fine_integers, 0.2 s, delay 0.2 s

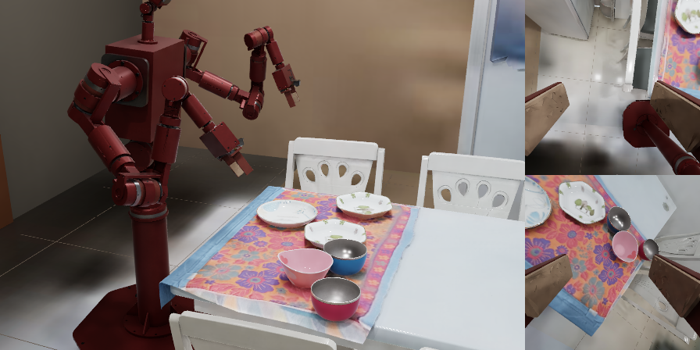R 471 -410 289, 62 1 -78, 50 -77 39, 74. L 465 411 292, 39 -1 -92, -2 -100 1, 74. Base. Head 0 38. Camera 888 -1968 863, -21 92 -34, 97 23 0
47138,-41037,28902,26156,9451,9224,7387,46510,41128,29190,30667,-229,6280,7395,0,0,0,0,6559

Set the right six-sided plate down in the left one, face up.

47139,-41040,28899,26158,9450,9222,7387,46512,41126,29190,30668,-227,6271,7395,1720,987,76,0,6559
